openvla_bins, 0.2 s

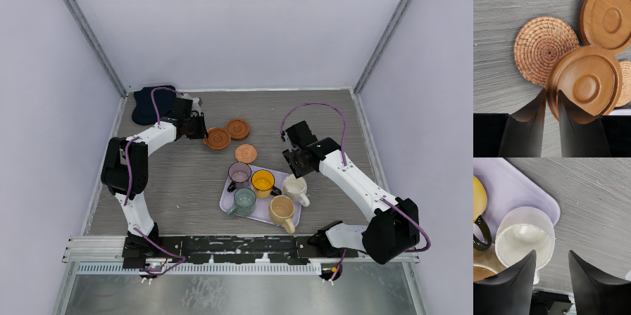R 228 45 910, 3 9 100, 89 -45 2, 36. L -132 -95 1073, 37 -12 92, 93 -3 -38, 15. Camera 962, -3 -49 -87

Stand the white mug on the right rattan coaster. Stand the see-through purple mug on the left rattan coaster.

128 128 128 128 128 128 103 138 122 132 128 129 129 0
